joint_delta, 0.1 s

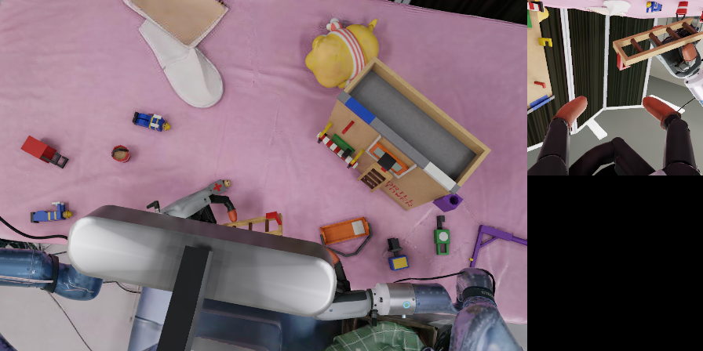R joints 42 -90 -13 -43 34 -106 109, 256 -114 178, 75 66 1, -66 75 -4, 61, tips 29 90 128, 23 142 141, 4 69 73, -14 77 67, -32 79 67. L joints -35 -85 -26 -117 5 41 34, 285 50 114, -33 -82 -46, 88 -8 -48, 47, tips -17 89 124, -3 130 151, 7 71 81, 25 77 72, 45 80 77. Camera 228 -36 1111, 18 4 -98, 20 -98 0

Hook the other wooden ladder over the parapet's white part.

R507507501488530476593499t500500500i500499500l500500500 L468550483535396389456453t500500500i500499500r500500500
